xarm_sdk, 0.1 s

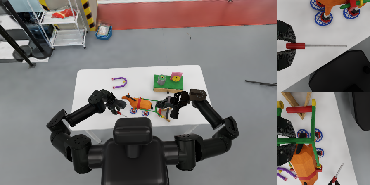R 396 -175 138, 15 60 -79, 20 76 62, 14. L 373 132 92, -10 -19 -98, -87 50 0, 16. Camera -96 -15 1280, 47 -2 -88, -3 -100 0
right.set_servo_cartesian([396.0, -174.8, 138.0, 142.0, -0.6, 165.4])
right.set_gripper_position(124)
left.set_servo_cartesian([373.4, 131.7, 91.6, -179.9, -12.4, -119.8])
left.set_gripper_position(140)

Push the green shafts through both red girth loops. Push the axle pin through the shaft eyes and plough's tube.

right.set_servo_cartesian([397.3, -168.3, 138.0, 141.8, -0.5, 165.5])
right.set_gripper_position(0)
left.set_servo_cartesian([373.4, 131.6, 91.7, -179.9, -12.4, -119.8])
left.set_gripper_position(0)
